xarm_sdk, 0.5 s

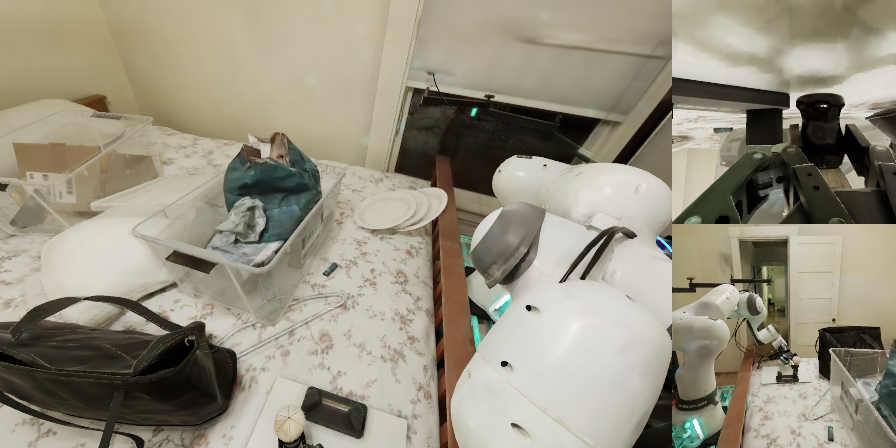R 410 454 60, 42 -75 -52, 87 50 -2, 37. Camera 341 569 692, 16 -75 -64, -96 -26 7
arm.set_servo_cartesian([409.7, 454.4, 59.6, -178.2, 58.8, 121.5])
arm.set_gripper_position(356)

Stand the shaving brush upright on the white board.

arm.set_servo_cartesian([410.4, 455.5, 46.7, -178.9, 58.8, 121.0])
arm.set_gripper_position(3)
